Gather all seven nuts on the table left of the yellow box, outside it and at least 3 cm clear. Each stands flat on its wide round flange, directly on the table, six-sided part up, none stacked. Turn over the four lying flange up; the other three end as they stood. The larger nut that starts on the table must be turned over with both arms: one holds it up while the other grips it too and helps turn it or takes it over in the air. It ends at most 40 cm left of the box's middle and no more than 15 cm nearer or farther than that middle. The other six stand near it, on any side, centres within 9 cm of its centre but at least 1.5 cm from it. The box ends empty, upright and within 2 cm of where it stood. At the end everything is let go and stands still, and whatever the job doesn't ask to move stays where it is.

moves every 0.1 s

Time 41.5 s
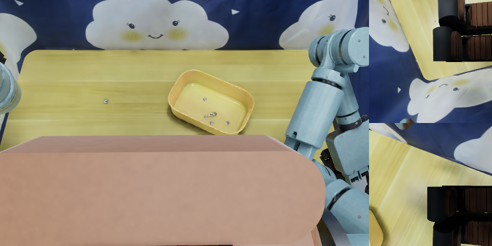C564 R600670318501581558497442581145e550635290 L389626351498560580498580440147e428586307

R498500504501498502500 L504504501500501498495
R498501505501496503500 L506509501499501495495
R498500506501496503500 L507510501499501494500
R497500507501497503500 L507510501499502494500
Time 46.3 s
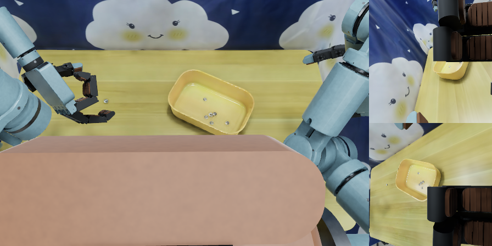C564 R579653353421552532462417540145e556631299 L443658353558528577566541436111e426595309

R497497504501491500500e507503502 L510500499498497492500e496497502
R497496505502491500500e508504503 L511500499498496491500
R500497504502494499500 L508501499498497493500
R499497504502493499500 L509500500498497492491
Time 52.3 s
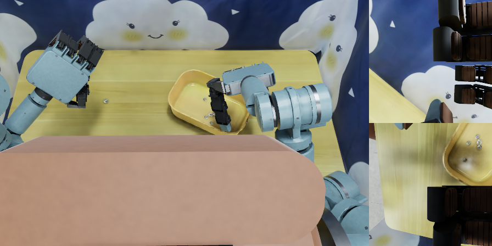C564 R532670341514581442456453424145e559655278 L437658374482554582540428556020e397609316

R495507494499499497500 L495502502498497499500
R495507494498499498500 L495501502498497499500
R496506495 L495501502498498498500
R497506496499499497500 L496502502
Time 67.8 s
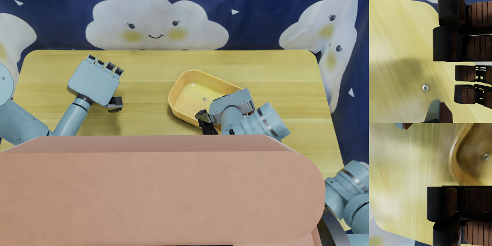C564 R532694337531576443454460421145e573660281 L445691370469594516501484599020e408606317

R503500501
R502500500
R502500500
R502500500
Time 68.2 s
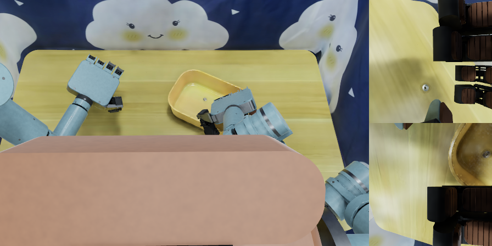C564 R533694337531576443454460421145e574660281 L445691370469594516501484599020e408606317

R503500501
R503500501
R502500500
R502500500
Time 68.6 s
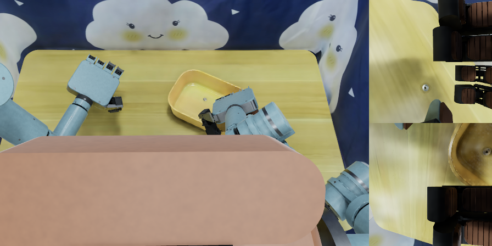C564 R534694338531576443454460421145e575661281 L445691370469594516501484599020e408606317

R502500501
R502500501
R502500500
R503500501
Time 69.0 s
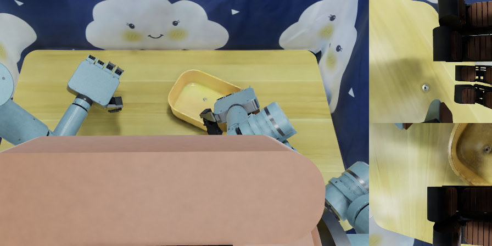C564 R535694338531576443454460421145e575661281 L445691370469594516501484599020e408606317

R502500501
hold
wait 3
R500498500
R500496500
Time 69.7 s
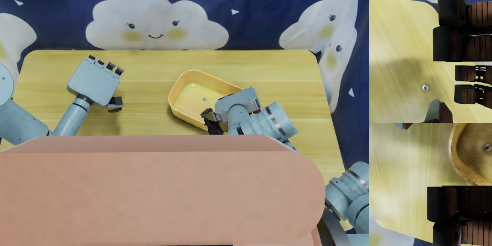C564 R536694338531576443454459421145e575661281 L445691370469594516501484599020e408606317

R500494500
R500494500
R495496499
R491498498
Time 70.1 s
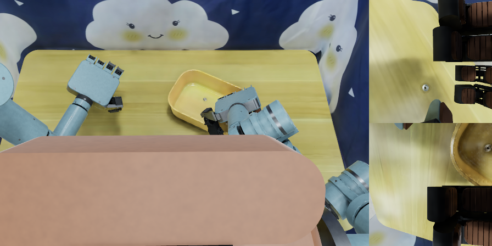C564 R535693337531575442454459421145e574660281 L445691370469594516501484599020e408606317

R491499498
R492500498
R492500499
R493500499
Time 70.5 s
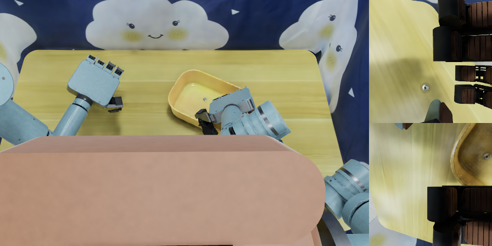C564 R531693336531575442454459422145e572659281 L445691370469594516501484599020e408606317

R494499499
R495499499
R495500499
R495500499
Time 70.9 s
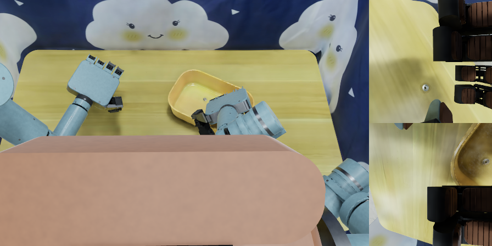C564 R530693336531575442454459421145e570659281 L445691370469594516501484599020e408606317

R496500499
R497500500
R497499500
R497499499
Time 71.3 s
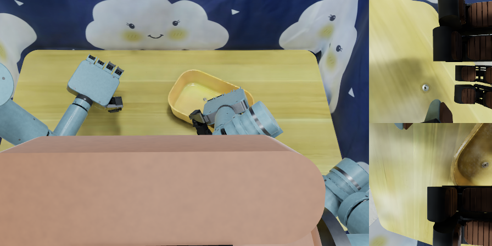C564 R528692336531575442454459421145e569659281 L445691370469594516501484599020e408606317

R497500499
R498500500
R498500500
R497500499
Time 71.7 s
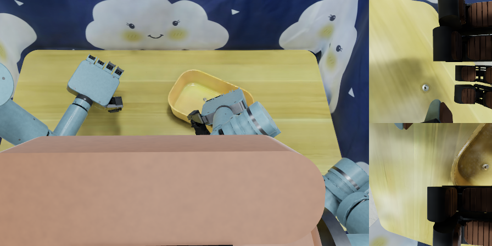C564 R527693335531575442454459422145e568658281 L445691370469594516501484599020e408606317

R497499500
R498500500
R498500499
R497500499
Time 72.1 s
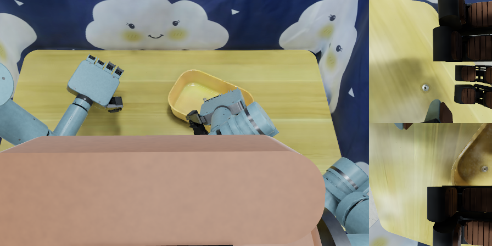C564 R526692335531575442454459421145e567658281 L445691370469594516501484599020e408606317

R497500500
R498499500
hold
hold
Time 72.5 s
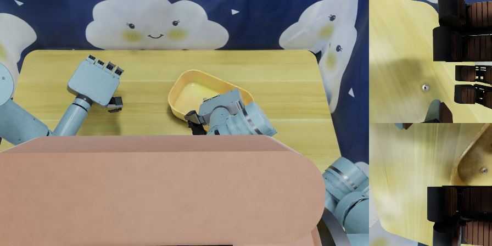C564 R525692335531575442454459421145e567658281 L445691370469594516501484599020e408606317

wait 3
R499501500
R498502499
R498501499
R498501499
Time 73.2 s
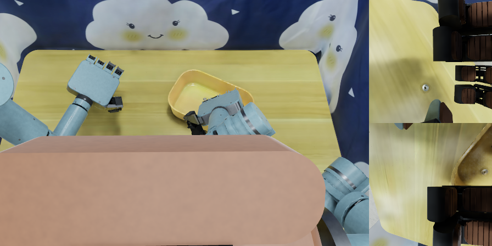C564 R525693335531575442454459421145e566658281 L445691370469594516501484599020e408606317

R498502499
R498502500
R498501500
R498501499
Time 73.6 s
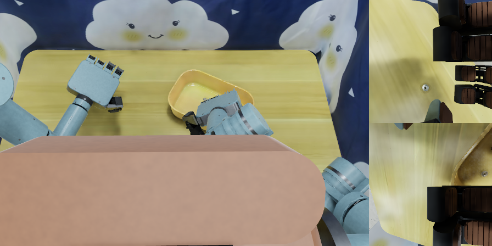C564 R524693335531575442454459421145e566658281 L445691370469594516501484599020e408606317

R498502499
R498502499
hold
R500501500
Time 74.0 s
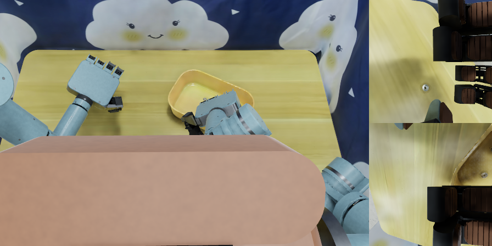C564 R523693335531576443454459421145e566658280 L445691370469594516501484599020e408606317

R500502500
hold
R500502500
hold
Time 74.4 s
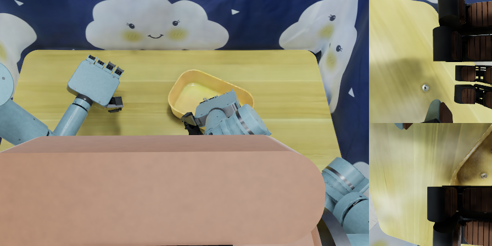C564 R523694335531576443454459421145e566658280 L445691370469594516501484599020e408606317

hold
R500502500
R500502500
R500500500
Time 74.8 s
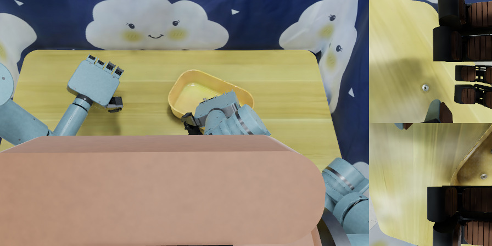C564 R523694335531576443454460421145e566658280 L445691370469594516501484599020e408606317

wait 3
R503500502
R506500505
R507500505
R506500504
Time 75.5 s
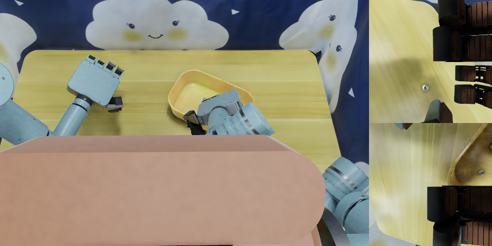C564 R524694336531576443454460421145e567658281 L445691370469594516501484599020e408606317

R505500504
R505500503
R504500503
R504500503
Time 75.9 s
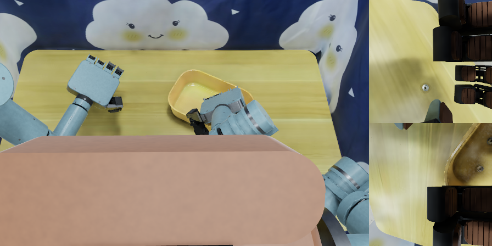C564 R527694338531576443454459421145e568658281 L445691370469594516501484599020e408606317

R504500503
R503500502
R502500501
R502500502
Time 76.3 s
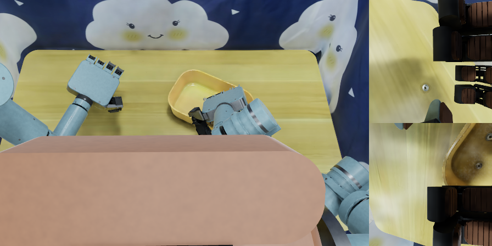C564 R528694339531576443454460421145e569658282 L445691370469594516501484599020e408606317

R503500502
R503500502
R502500502
R502500501
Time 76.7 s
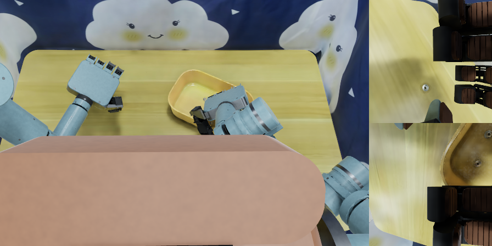C564 R529694339531576443454460421145e570658282 L445691370469594516501484599020e408606317

R502500501
R502500501
R502500501
R502500502
